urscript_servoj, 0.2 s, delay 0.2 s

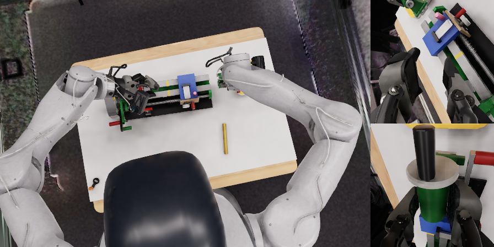R joints -9 -42 -10 -86 131 33 -51, 473 -268 120, 23 -2 -97, -97 3 -23, 34. L joints 18 -63 -3 -63 106 -30 46, 453 -7 213, -9 -84 -53, -63 46 -62, 24. Camera 155 -49 1361, 14 -3 -99, -20 -98 0
servoj([-0.1615, -0.7337, -0.1742, -1.4962, 2.2886, 0.5693, -0.8851]) # right
rq_move(183) # right
servoj([0.3156, -1.0955, -0.0467, -1.0967, 1.8423, -0.5257, 0.7979]) # left
rq_move(203) # left

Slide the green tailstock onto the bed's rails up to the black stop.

servoj([-0.1721, -0.7682, -0.1706, -1.4821, 2.3061, 0.5372, -0.9143]) # right
rq_move(254) # right
